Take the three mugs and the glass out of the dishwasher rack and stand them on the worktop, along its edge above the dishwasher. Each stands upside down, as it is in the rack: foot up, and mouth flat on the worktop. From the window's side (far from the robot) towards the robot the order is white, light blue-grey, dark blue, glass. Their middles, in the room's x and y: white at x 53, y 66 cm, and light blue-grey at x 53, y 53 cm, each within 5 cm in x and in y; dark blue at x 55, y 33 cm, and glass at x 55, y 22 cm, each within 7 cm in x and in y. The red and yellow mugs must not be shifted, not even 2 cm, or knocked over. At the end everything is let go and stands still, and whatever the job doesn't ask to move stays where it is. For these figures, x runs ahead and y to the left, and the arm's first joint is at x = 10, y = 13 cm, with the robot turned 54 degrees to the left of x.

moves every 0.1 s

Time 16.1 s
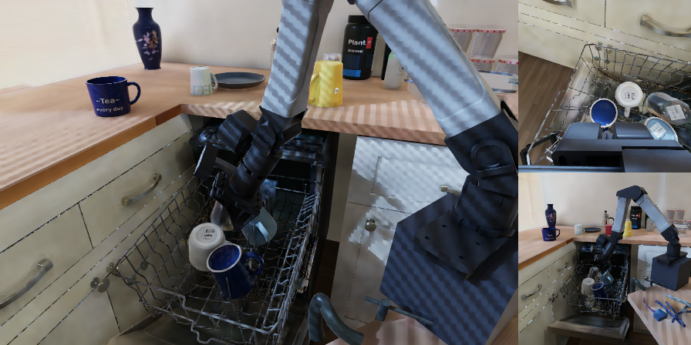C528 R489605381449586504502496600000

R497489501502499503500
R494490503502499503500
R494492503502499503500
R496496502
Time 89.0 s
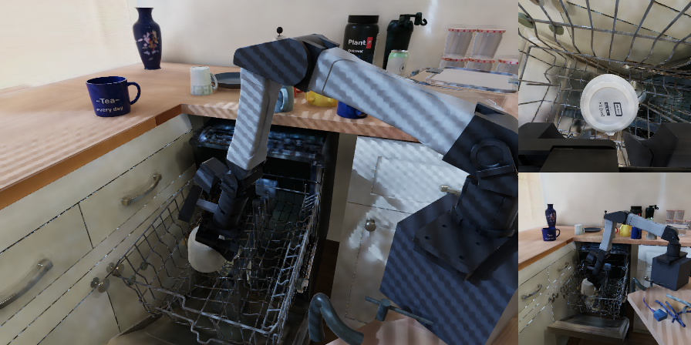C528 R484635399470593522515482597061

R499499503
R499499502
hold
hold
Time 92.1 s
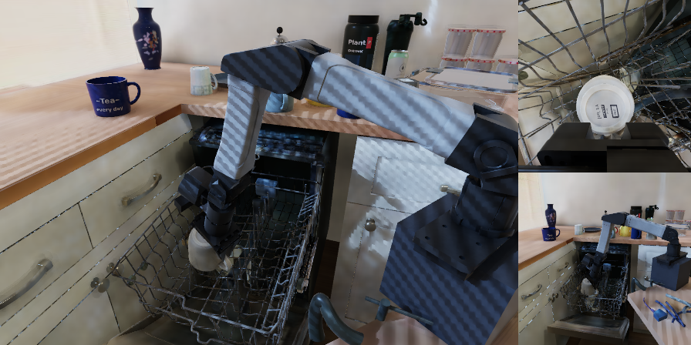C528 R479636392480590538571487569012

R492500487497522504490
R493500489497523504490
R493499490497524503490
R494499491498524503490
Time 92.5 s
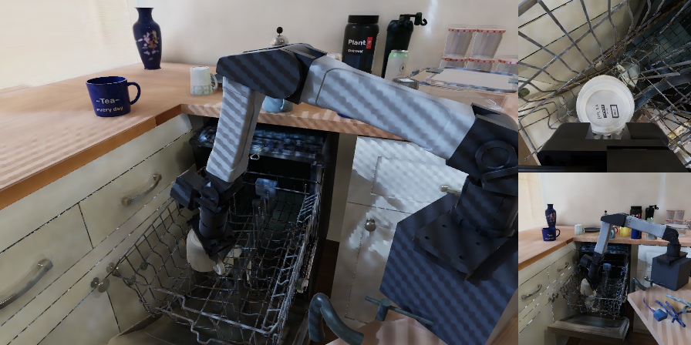C528 R475636390483590540584492554012

R494499492498524503490
R495499492498524503490
R495499493498524503490
R494499494499524503490
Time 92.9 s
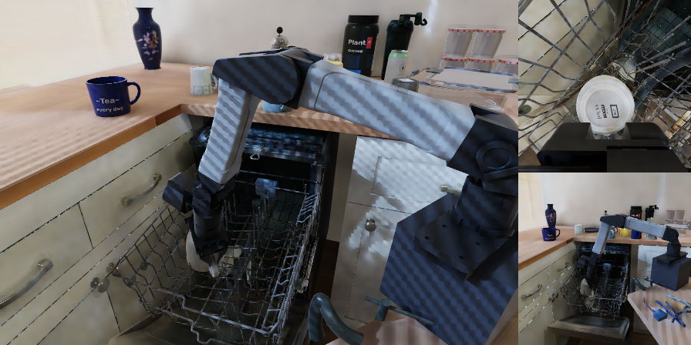C528 R472636388488590542593496535012

R494499495499524502490
R494499495499524502490
R495499496499521502490
R497499497500519502490
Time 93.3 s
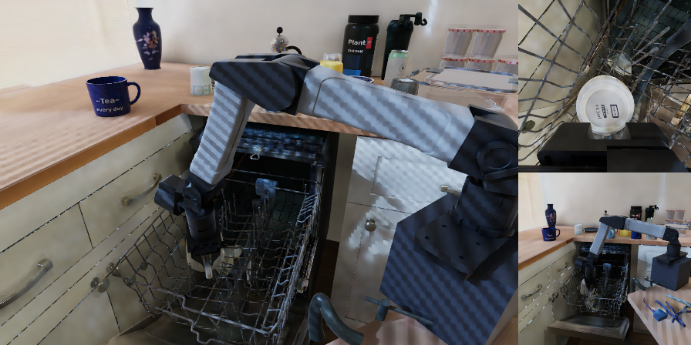C528 R469636388493590543598499519012

R499499497500514501490
R500499498500511501490
R501499498501508500490
R502499499501505499490
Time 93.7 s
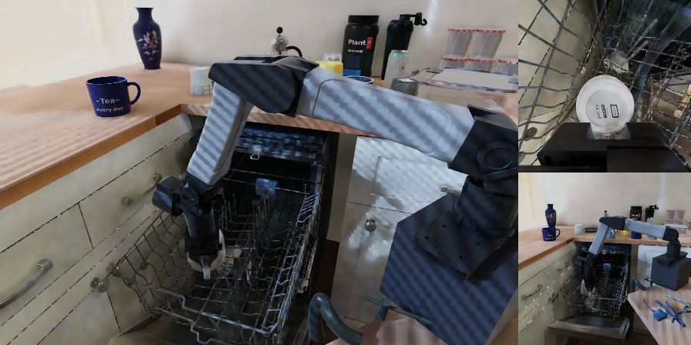C528 R468636387496590543600501508012

R502499499501504499520
R502499499501503499520
R502499499501502499519
hold
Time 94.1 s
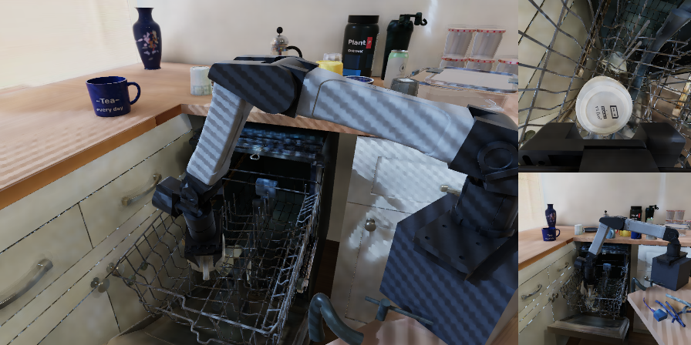C528 R469636387497590544600500505032

R500499498
hold
hold
hold
R500499498502499499500
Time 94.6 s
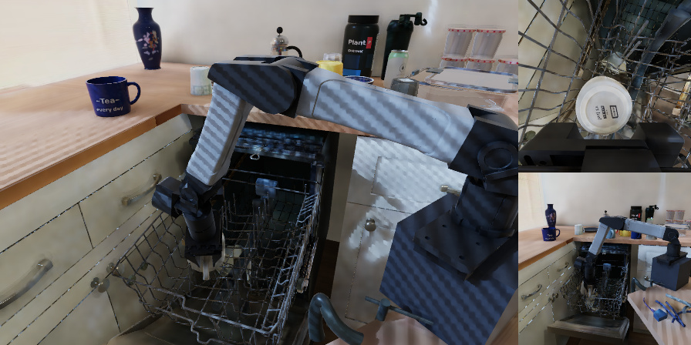C528 R469636387498590544600500505031

R501499497506499500500
R501499496514498500500
R502499494520497501500
R499496496525497503506
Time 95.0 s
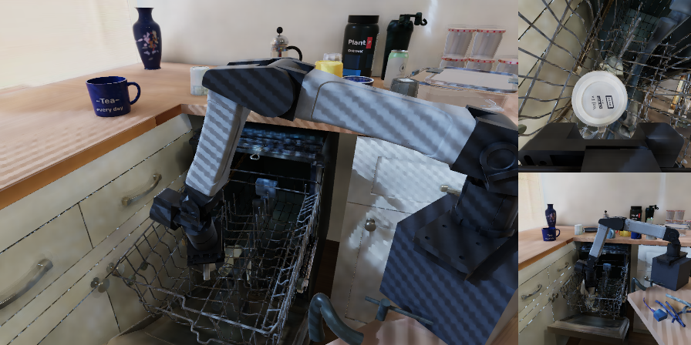C528 R471638385500585552600496507031

R494491501528497505506
R490488506529498507505
R490488509528498508500
R494491509522499507500
